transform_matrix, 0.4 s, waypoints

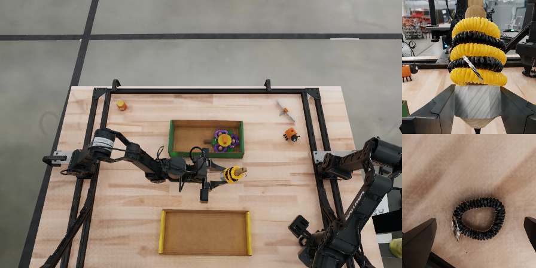R -259 -354 30, 0 0 -100, 72 70 0, 80. L -46 -69 120, -3 -100 -4, -100 3 0, 36. Camera -301 6 1047, 41 1 -91, 0 -100 -1
right matrix: -0.698 0.716 0.001 -0.259 0.716 0.698 0.004 -0.354 0.002 0.003 -1.000 0.030; gripper: 0.080
left matrix: -0.004 -1.000 -0.030 -0.046 -0.037 0.030 -0.999 -0.069 0.999 -0.003 -0.038 0.120; gripper: 0.036

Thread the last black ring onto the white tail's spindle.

right matrix: -0.699 0.716 0.006 -0.259 0.716 0.699 0.003 -0.355 -0.002 0.006 -1.000 0.011; gripper: 0.040
left matrix: -0.005 -1.000 -0.028 -0.046 -0.035 0.029 -0.999 -0.069 0.999 -0.004 -0.035 0.120; gripper: 0.000
